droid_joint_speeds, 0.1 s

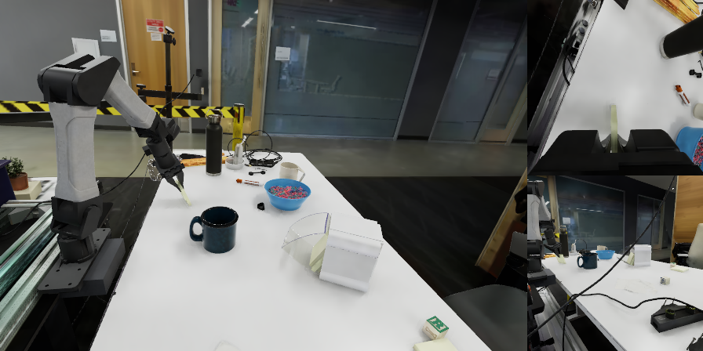R joints 66 100 57 -22 4 -50, 190 312 62, 23 36 -90, 87 35 36, 8. Camera 294 -530 484, 20 90 -40, 98 -18 9

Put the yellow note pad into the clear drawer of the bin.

[-0.21, -0.29, 0.41, -0.68, 0.19, 0.12, 1.00]
